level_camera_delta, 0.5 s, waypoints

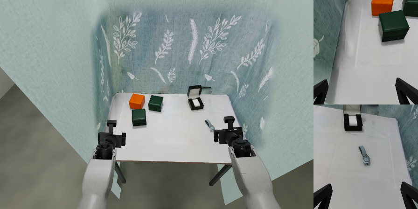R 360 714 446, 9 59 80, 99 -17 1, 89. L -232 741 435, -8 63 77, 99 12 1, 89. Base. Camera 977, 0 75 66, 100 0 0

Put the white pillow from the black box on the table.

R500500500500500500499 L500500500 B525497502
